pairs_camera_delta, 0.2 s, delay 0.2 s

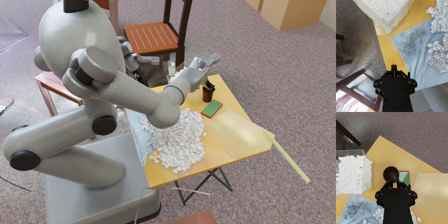R 210 -124 1439, 36 25 90, 77 46 -44, 11. L -117 -145 1530, 42 61 67, 6 72 -69, 1. Camera 1052, 0 -70 -72

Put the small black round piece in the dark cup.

R: position x=+4 y=-21 z=+18 rotation rx=+0.5 ry=+0.0 rz=-1.3 grip=-7 | L: position x=+0 y=-2 z=+1 rotation rx=+0.3 ry=+0.1 rz=+0.0 grip=+1
